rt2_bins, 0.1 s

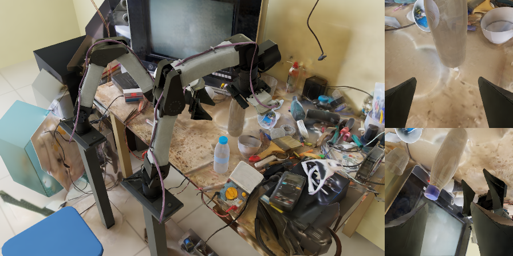R 382 -282 270, 36 13 -92, -91 26 -32, 60. L 401 -125 105, 58 -80 -18, -81 -57 -9, 87. Camera -392 -822 894, 54 55 -64, 71 -70 0

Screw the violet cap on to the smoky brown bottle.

1 128 128 128 128 128 128 78 128 128 128 128 128 128 0
